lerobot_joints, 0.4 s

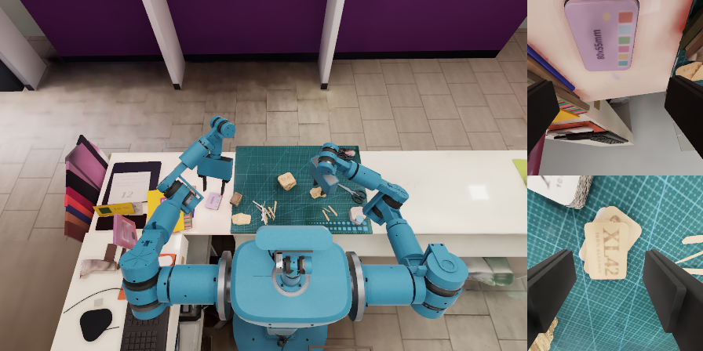R joints 158 -91 26 82 63 -111 -46, 467 -164 59, 0 0 -100, -88 -48 0, 48. L joints -145 -90 140 -64 -62 131 -41, 447 293 86, -55 14 -82, -24 -97 0, 72. Camera -163 44 1284, 49 3 -87, 1 -100 -3
{"right_j1.pos": 158.2, "right_j2.pos": -90.7, "right_j3.pos": 26.4, "right_j4.pos": 82.1, "right_j5.pos": 62.8, "right_j6.pos": -111.4, "right_j7.pos": -46.0, "right_grip.pos": 66, "left_j1.pos": -144.6, "left_j2.pos": -89.9, "left_j3.pos": 139.5, "left_j4.pos": -63.9, "left_j5.pos": -62.3, "left_j6.pos": 131.2, "left_j7.pos": -41.4, "left_grip.pos": 100}

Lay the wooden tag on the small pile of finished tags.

{"right_j1.pos": 159.5, "right_j2.pos": -92.4, "right_j3.pos": 36.1, "right_j4.pos": 88.1, "right_j5.pos": 63.4, "right_j6.pos": -123.3, "right_j7.pos": -42.8, "right_grip.pos": 100, "left_j1.pos": -144.6, "left_j2.pos": -89.9, "left_j3.pos": 139.5, "left_j4.pos": -63.9, "left_j5.pos": -62.3, "left_j6.pos": 131.2, "left_j7.pos": -41.4, "left_grip.pos": 100}
